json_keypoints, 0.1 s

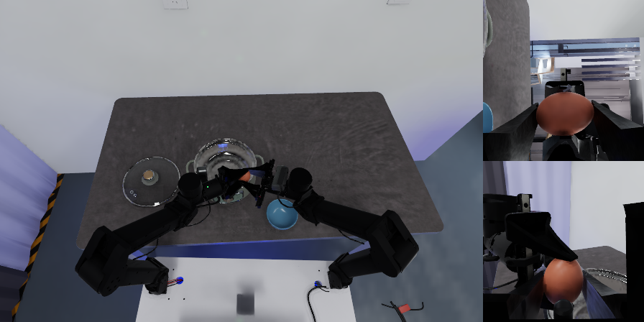R 283 17 241, 34 94 0, 94 -34 0, 41. L 281 13 243, 41 -91 -1, 1 -1 100, 57. Camera -122 46 986, 53 -3 -85, -3 -100 2
{"right": {"points": [242.4, -96.5, 241.7, 254.0, 26.8, 241.1, 311.5, 6.3, 241.2]}, "left": {"points": [231.9, 122.0, 244.6, 281.7, 12.2, 281.5, 280.9, 13.0, 204.7]}}

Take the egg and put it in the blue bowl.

{"right": {"points": [242.3, -96.5, 241.7, 256.5, 25.7, 241.1, 307.5, 7.8, 241.2]}, "left": {"points": [231.7, 121.6, 244.3, 282.4, 12.2, 292.6, 281.3, 13.1, 193.0]}}
